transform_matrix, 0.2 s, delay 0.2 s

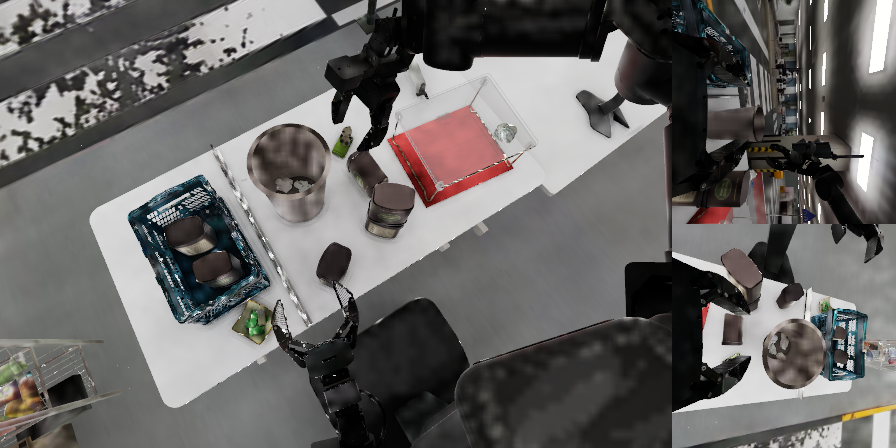R 546 -143 269, -3 41 -91, 100 7 -1, 76. L 317 106 293, 97 -23 5, -22 -97 -5, 97. Camera 208 104 956, 25 -16 -95, -54 -84 0
right matrix: -0.059 0.998 -0.033 0.546 0.910 0.068 0.409 -0.143 0.410 -0.006 -0.912 0.269; gripper: 0.076
left matrix: -0.060 -0.223 0.973 0.317 -0.035 -0.974 -0.225 0.106 0.998 -0.048 0.051 0.293; gripper: 0.097

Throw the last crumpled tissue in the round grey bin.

right matrix: -0.078 0.996 -0.043 0.528 0.926 0.088 0.367 -0.192 0.369 -0.011 -0.929 0.268
